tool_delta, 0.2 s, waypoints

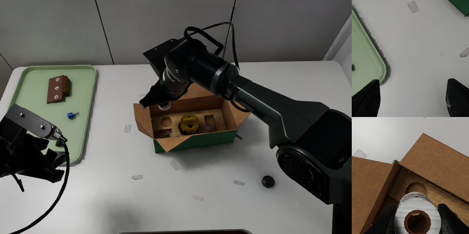R -30 542 401, -24 92 30, 79 1 61, 33. L -255 489 222, 28 82 50, 87 1 -50, 52. Camera 698, 0 85 53, 100 0 0

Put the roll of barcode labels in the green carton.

R485504547498501500489 L500500500500500500501
